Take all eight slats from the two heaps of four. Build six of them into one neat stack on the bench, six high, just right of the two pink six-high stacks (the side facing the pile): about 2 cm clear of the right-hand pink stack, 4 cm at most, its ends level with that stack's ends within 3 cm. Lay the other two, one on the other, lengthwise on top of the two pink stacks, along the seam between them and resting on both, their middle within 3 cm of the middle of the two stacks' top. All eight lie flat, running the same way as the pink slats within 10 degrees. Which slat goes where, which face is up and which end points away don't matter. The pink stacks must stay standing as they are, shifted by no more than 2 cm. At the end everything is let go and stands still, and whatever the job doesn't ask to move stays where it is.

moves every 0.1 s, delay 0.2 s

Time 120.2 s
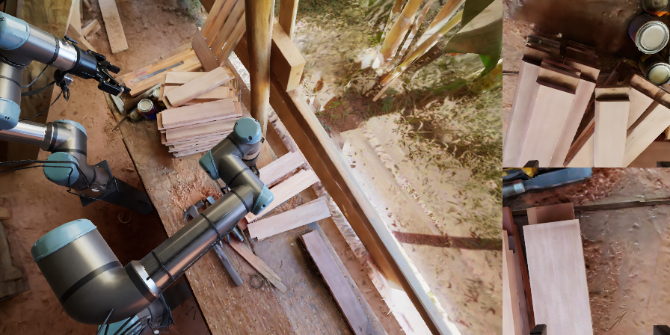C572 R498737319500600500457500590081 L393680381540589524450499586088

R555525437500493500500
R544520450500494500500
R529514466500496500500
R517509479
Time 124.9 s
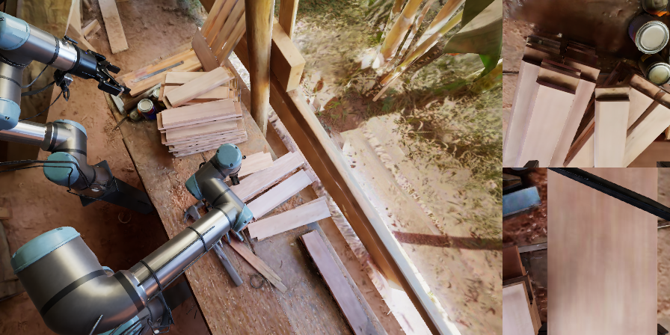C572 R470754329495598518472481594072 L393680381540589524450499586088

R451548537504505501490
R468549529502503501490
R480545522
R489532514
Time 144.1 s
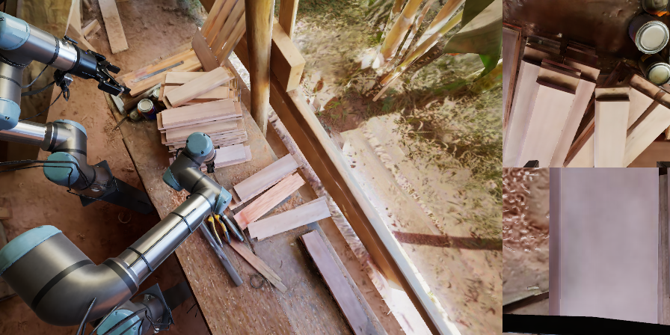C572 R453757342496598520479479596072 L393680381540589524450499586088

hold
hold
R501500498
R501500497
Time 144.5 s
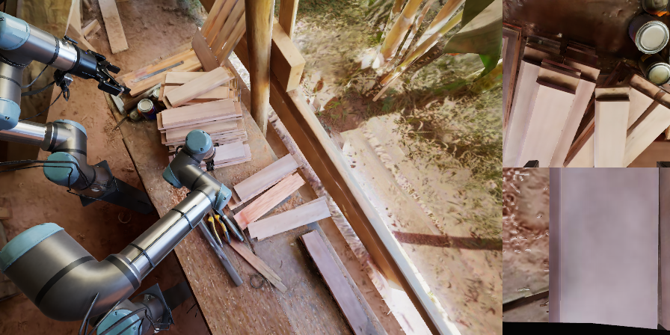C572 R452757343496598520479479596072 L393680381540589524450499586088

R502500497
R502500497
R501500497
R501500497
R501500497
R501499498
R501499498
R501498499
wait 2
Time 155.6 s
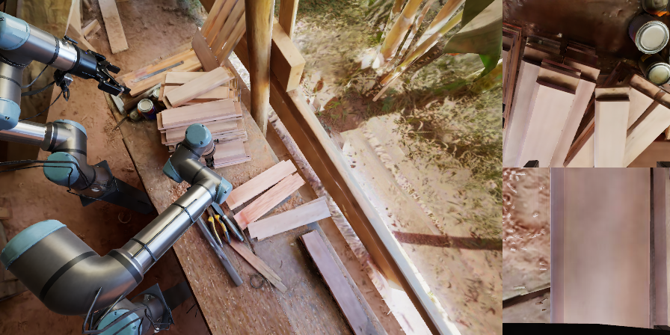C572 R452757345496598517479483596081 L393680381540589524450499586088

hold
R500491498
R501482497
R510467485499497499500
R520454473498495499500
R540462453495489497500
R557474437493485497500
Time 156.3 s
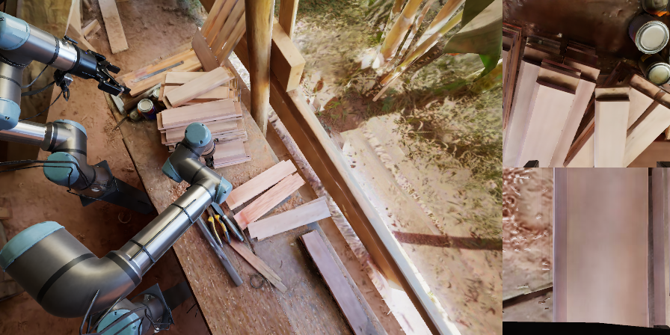C572 R453752343496599516478483596081 L393680381540589524450499586088

R569493426491481496500
R576508419490478496500
R575526419490479496500
R572538422491480496500
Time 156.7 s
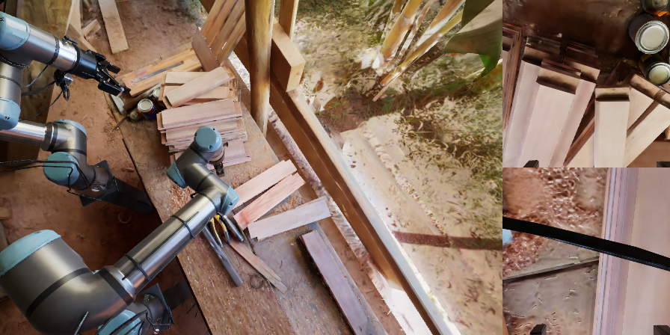C572 R467747328497599510465490593081 L393680381540589524450499586088

R559538436493484497500
R546536450494487498500
R530526467496492499500
R518516480498495499500
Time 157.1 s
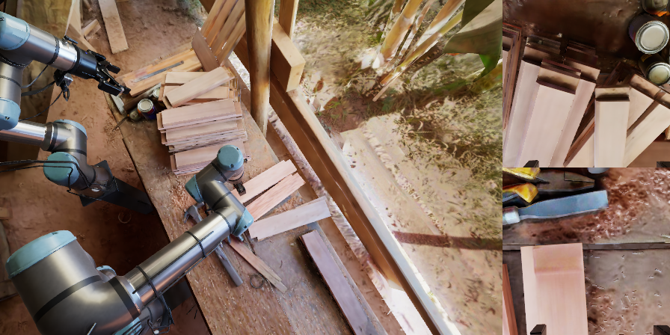C572 R483755311499600502451498587081 L393680381540589524450499586088

R509509489499497499500
R504504495
R502502497
R501501499
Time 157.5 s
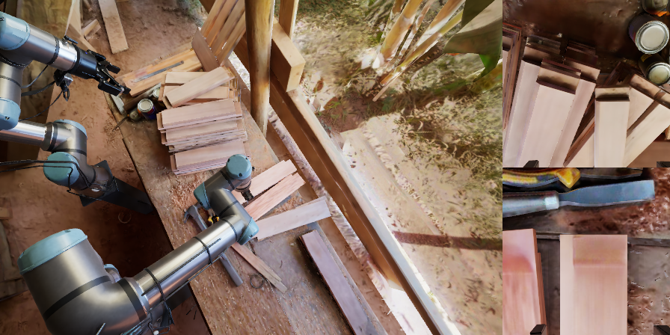C572 R487759306500600500447500585081 L393680381540589524450499586088

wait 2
R497507498
R494513496
R489524493
R486534491
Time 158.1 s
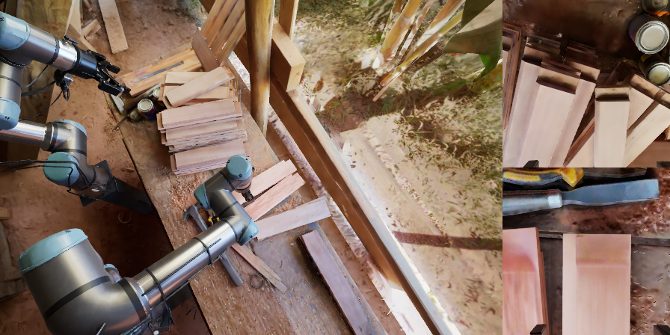C572 R487760306500600500447500585081 L393680381540589524450499586088

R487538492
R489539494
R492533496
R495527498
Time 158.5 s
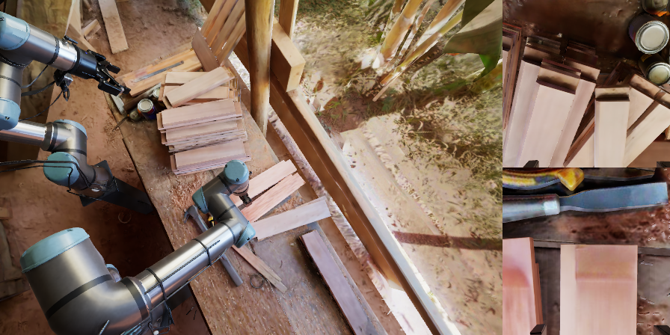C572 R485767304500600500447500585081 L393680381540589524450499586088

R497522499
R498520499
R498515500
R498512501
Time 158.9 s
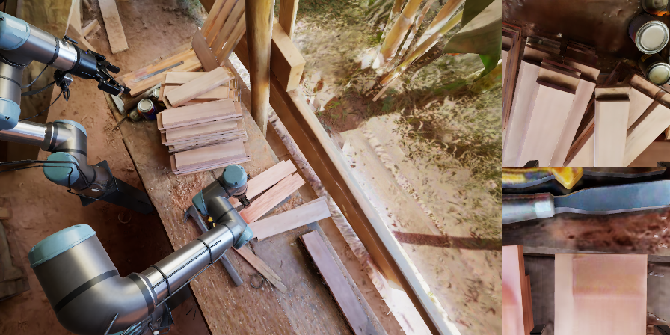C572 R484774304500600500447500585081 L393680381540589524450499586088

R503507505
R508504508
R517502514
R525501520
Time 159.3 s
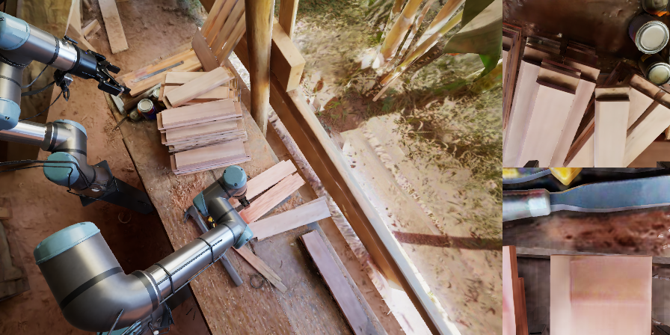C572 R484777304500600500447500585081 L393680381540589524450499586088

R532501525500501501500
R537502528
R542504532
R545505534500502500500
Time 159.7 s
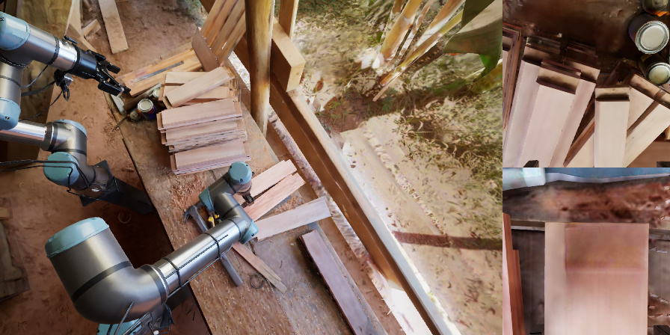C572 R490777309500600500447500585081 L393680381540589524450499586088

R541505531
R536505527
R529504521
R524503517
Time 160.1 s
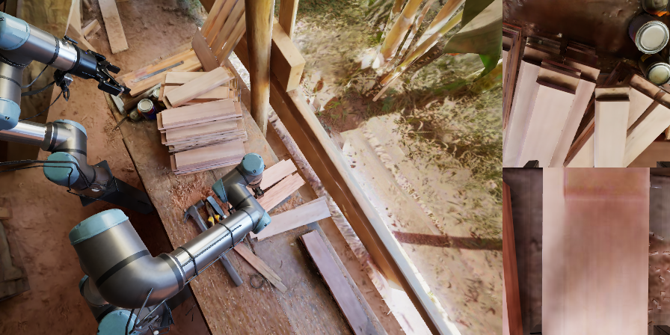C572 R500778317500600500448500585081 L393680381540589524450499586088

R516502511
R510502507
R506501504500501500479
R503499502500501500479
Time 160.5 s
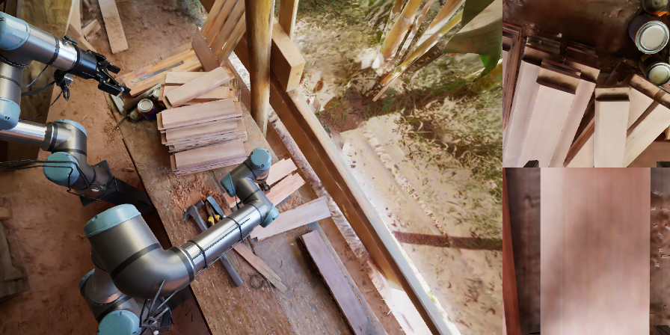C572 R505779321500600500448500586081 L393680381540589524450499586088

R502499501500500500479
hold
R500499500500500500489
R500499500500500500489
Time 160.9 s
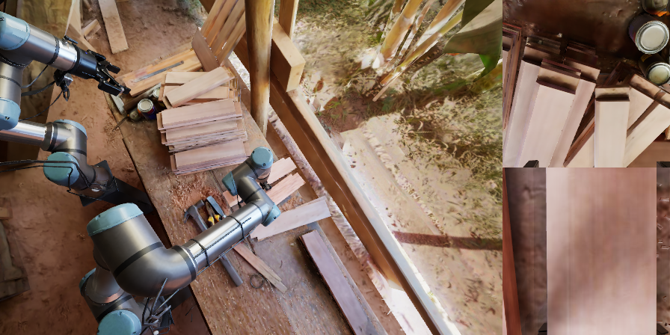C572 R506779321500600500449500586072 L393680381540589524450499586088

R500492500500500500460
R500485500500500500460
R500465500500500500460
R501445500
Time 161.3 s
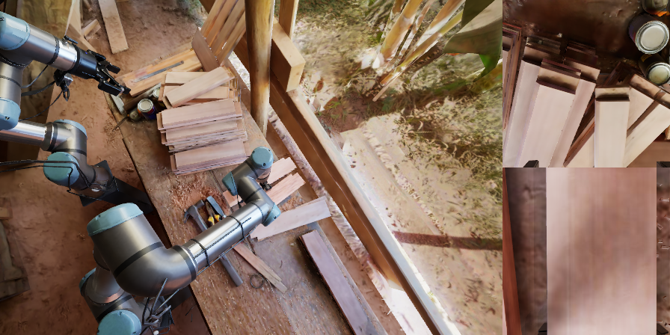C572 R506778321500600500449500586072 L393680381540589524450499586088

R493431500501501500490
R484423499501502500490
R460431497502508501490
R437441495504512501490
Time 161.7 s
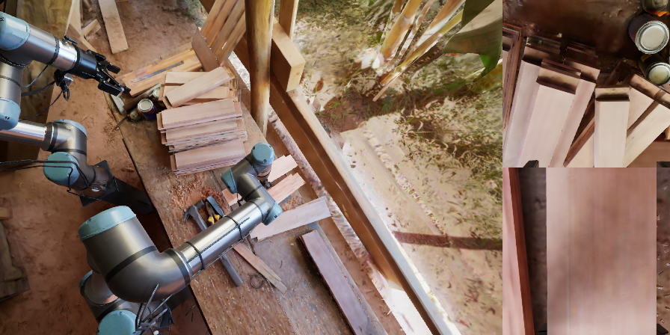C572 R505766321500600500449500586072 L393680381540589524450499586088

R418453493504516502490
R406462491505519502490
R400467493505521502490
R397470496506522502490
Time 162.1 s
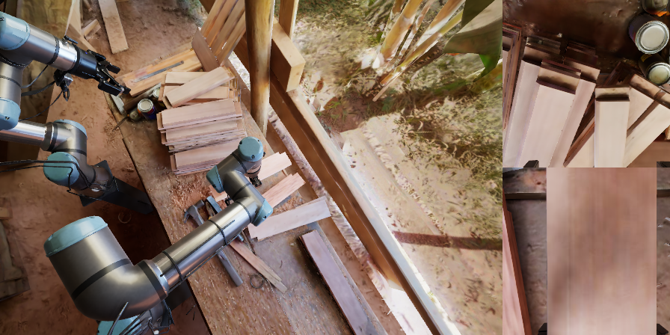C572 R490752320499600502458497591072 L393680381540589524450499586088

R404476517505518501490
R412482537504514501490
R432491557503509501490
R449497571502506501490
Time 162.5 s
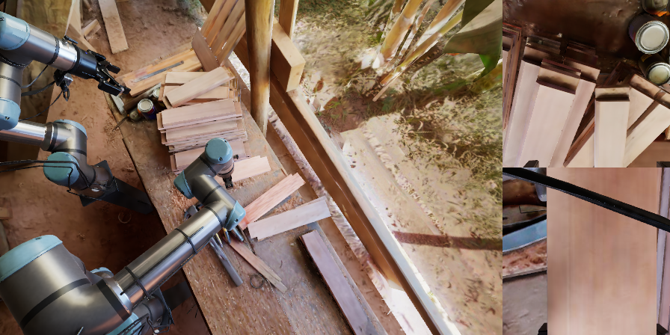C572 R466746321498600507474493596072 L393680381540589524450499586088

R466500566501503500490
R477503556
R486502538
R492501523
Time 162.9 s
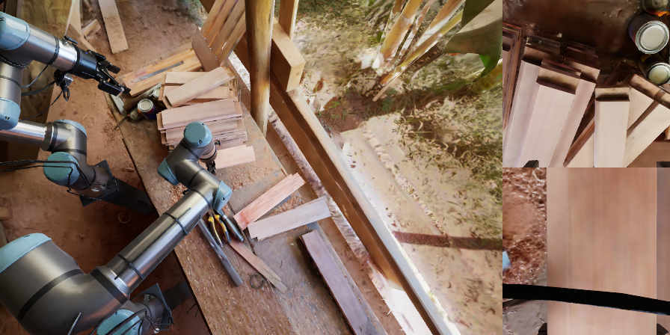C572 R455745337498600508478492597072 L393680381540589524450499586088

R496500513
R498500506
R499500503
hold
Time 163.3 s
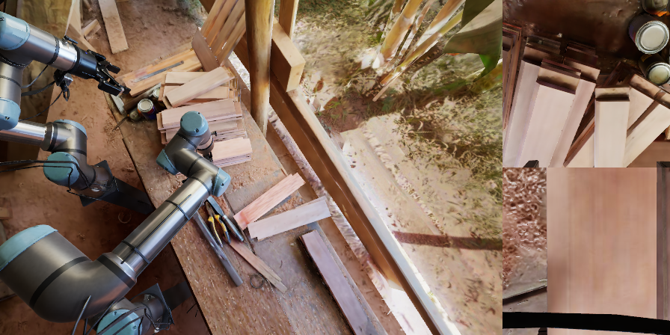C572 R453746342498600508479492597072 L393680381540589524450499586088

hold
hold
R501499498
R501499498
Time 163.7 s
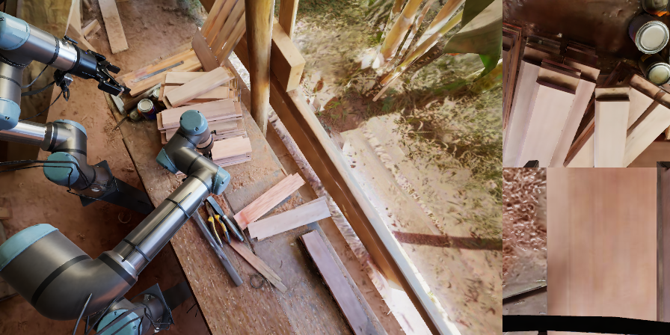C572 R453746343498600508479492597072 L393680381540589524450499586088

R501499498
R501499498
hold
hold
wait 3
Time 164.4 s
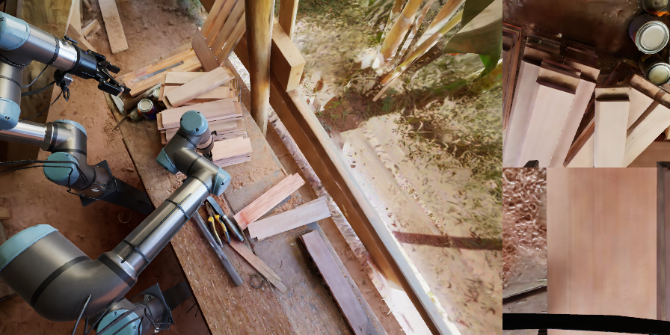C572 R453745342498600508479492597072 L393680381540589524450499586088

R498506505
R497511509
R497516510
R497519509
R498517507
R499513504
R499510502500500500514
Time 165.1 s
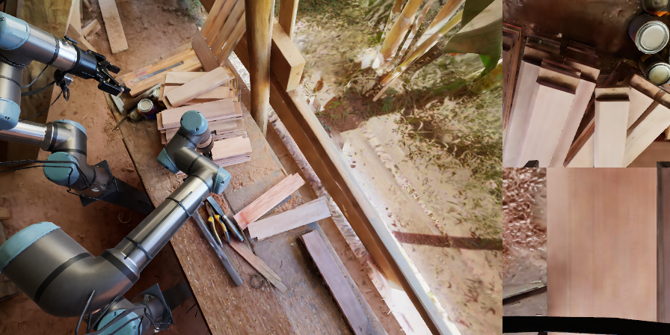C572 R452749344498600508478492597072 L393680381540589524450499586088

R499507501500500500510
R500505501500500500510
R500504501500500500510
R500503501500500500509
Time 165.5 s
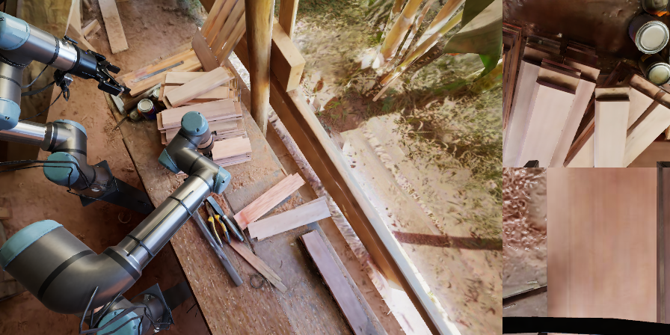C572 R452750345498600508478491597072 L393680381540589524450499586088

R499503500
R499503500
R499503500
R499502500
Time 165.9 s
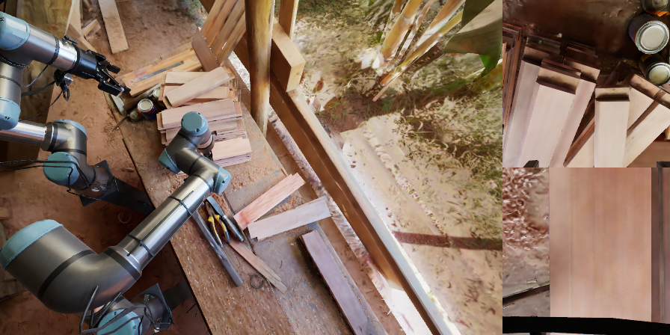C572 R452751345499600509478491597082 L393680381540589524450499586088

R499502500
R499502500
R499502500
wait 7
R501491500
R501482499
R509465491500499500500
R517450483500498500500
R538457464499493500500
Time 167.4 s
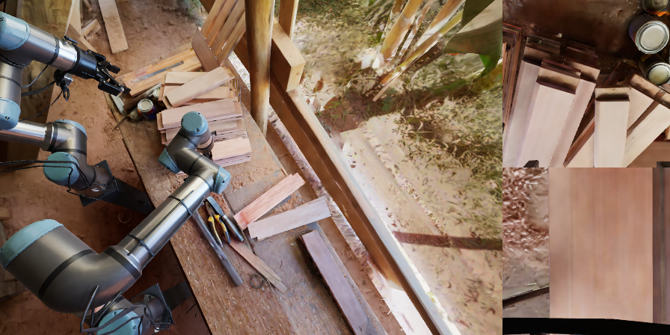C572 R452749345498600508478492597082 L393680381540589524450499586088

R556470449498489499500
R570486436497485499500
R579499428497483498500
R582513424497482498500
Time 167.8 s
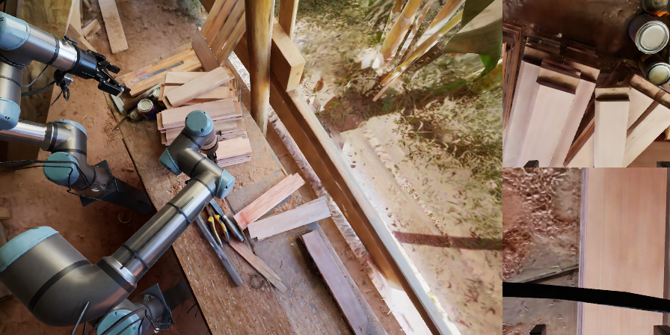C572 R462740336498600507472493596082 L393680381540589524450499586088

R583523423497482498500
R583533424497482498500
R582539425497483498500
R579543428497483499500
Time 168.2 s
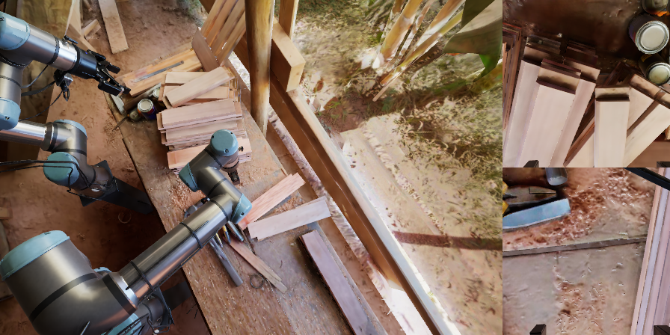C572 R481744318499600504458496591082 L393680381540589524450499586088

R576545431497484499500
R562538443497487499500
R550530454498490499500
R533520469498493499500
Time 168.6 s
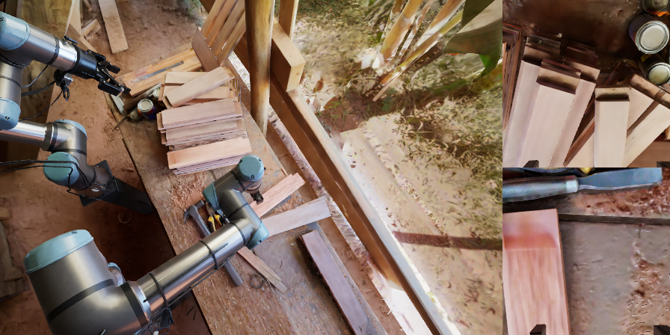C572 R500754301499600502446498584082 L393680381540589524450499586088

R520512481499496500500
R511506489
R505503494
R503501497
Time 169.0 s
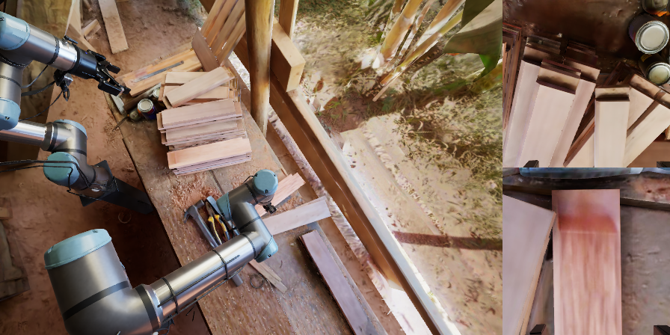C572 R508759294500600500442500581082 L393680381540589524450499586088

R501500499
R501500499
hold
R506505503
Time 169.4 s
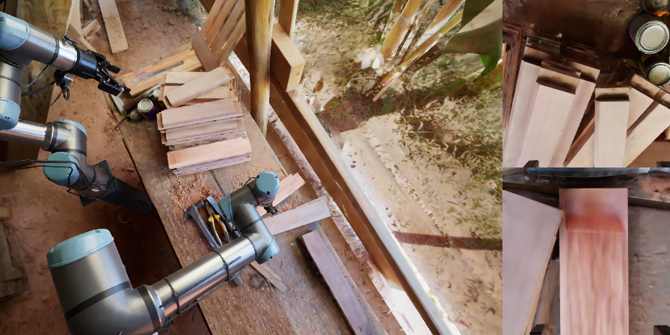C572 R508760294499600500441500581082 L393680381540589524450499586088

R511511507
R521521514
R529530520500499499500
R526535519
R522538516
R515534510
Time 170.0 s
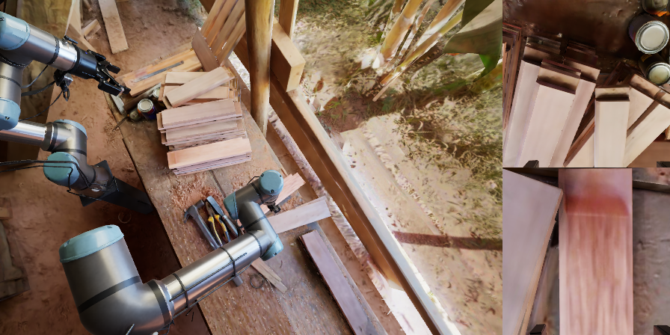C572 R513765297500600500441500581082 L393680381540589524450499586088

R509530506
R505525503
R502521502
R501518501
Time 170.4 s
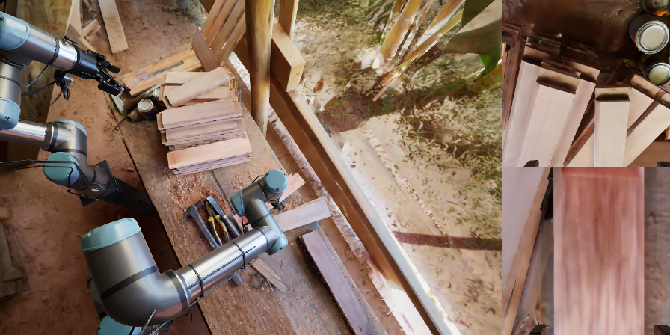C572 R516773299500600500441500581082 L393680381540589524450499586088

R500517501
R500513500
R500510500
R500505500500500500479
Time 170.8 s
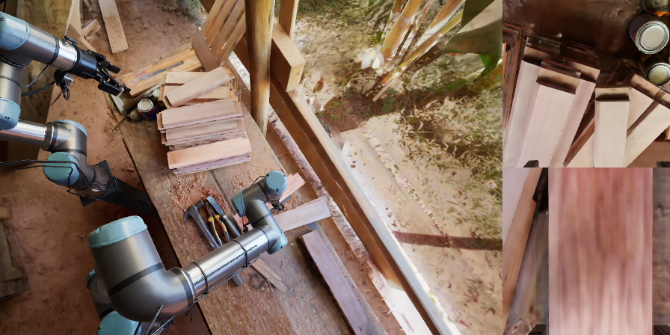C572 R517778300500600500441500580082 L393680381540589524450499586088

R500501500500500500479
R500500500500500500479
hold
R500499500500500500489
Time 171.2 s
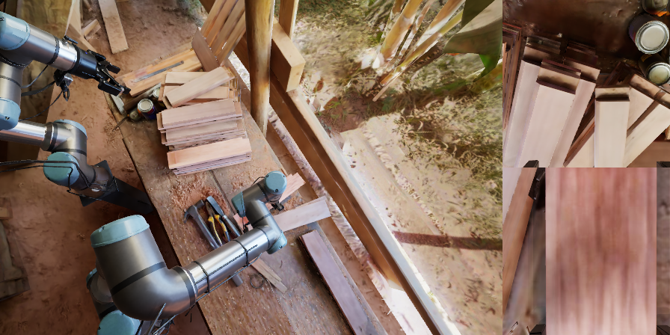C572 R517779300500600500441500580072 L393680381540589524450499586088

R500499500500500500488
R500491500500500500460
R500483500500500500460
R500461500500500500460
